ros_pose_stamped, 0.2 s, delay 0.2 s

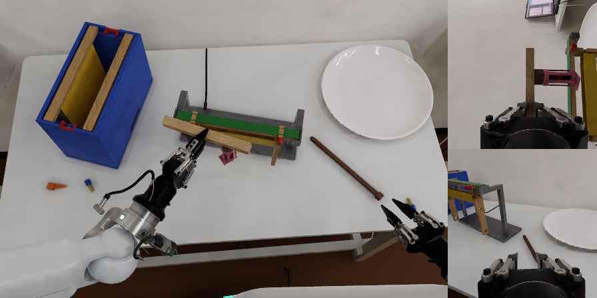R 374 -354 147, 81 42 -42, 44 -90 -4, 32. L 483 55 307, 81 -58 4, -2 -9 -100, 14. Camera 108 26 1081, 40 -1 -91, -2 -100 0
right_pose: {position: {x: 0.3744, y: -0.3538, z: 0.1472}, orientation: {x: -0.823, y: -0.180, z: -0.520, w: 0.140}}
right_gripper: {position: 0.0324}
left_pose: {position: {x: 0.4829, y: 0.0555, z: 0.3067}, orientation: {x: -0.341, y: 0.603, z: -0.654, w: 0.303}}
left_gripper: {position: 0.0139}

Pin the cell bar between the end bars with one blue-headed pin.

right_pose: {position: {x: 0.3765, y: -0.3880, z: 0.1245}, orientation: {x: -0.861, y: -0.154, z: -0.473, w: 0.108}}
right_gripper: {position: 0.0320}
left_pose: {position: {x: 0.4795, y: 0.0401, z: 0.2531}, orientation: {x: -0.369, y: 0.587, z: -0.641, w: 0.331}}
left_gripper: {position: 0.0000}
